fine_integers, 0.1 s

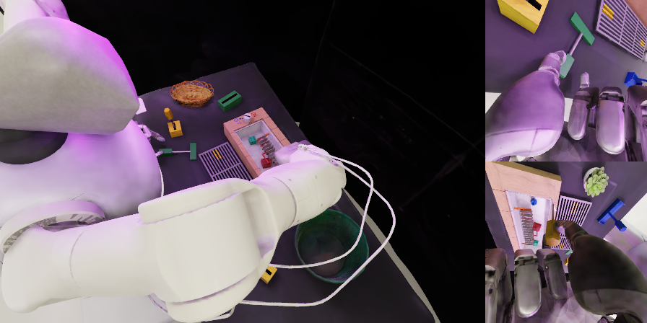R 479 -160 225, 11 -2 -99, -48 -88 -4, 19, tips -46 -82 197, -43 -108 195, -26 -77 97, -6 -79 92, 12 -86 83. L 213 231 61, 78 -31 -55, -38 -93 -1, 44, tips -51 70 197, -48 125 197, -27 81 94, -5 83 90, 13 89 80. Camera 208 -429 891, 24 47 -85, 89 -46 0
47914,-16027,22514,-30284,7782,-1801,1861,-4587,-8165,19670,-4319,-10783,19548,-2625,-7705,9656,-633,-7870,9192,1212,-8580,8265,21292,23142,6059,25698,-5166,13973,4422,-5060,6988,19664,-4826,12550,19705,-2715,8107,9446,-528,8276,9010,1270,8893,7960

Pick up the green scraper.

47906,-16035,22505,-30278,7791,-1796,0,-4579,-8166,19670,-4317,-10780,19546,-2625,-7704,9657,-634,-7871,9191,1212,-8580,8265,21303,23143,5125,25699,-5161,13966,4671,-5049,7015,19660,-4810,12511,19699,-2716,8108,9445,-528,8277,9009,1270,8893,7959
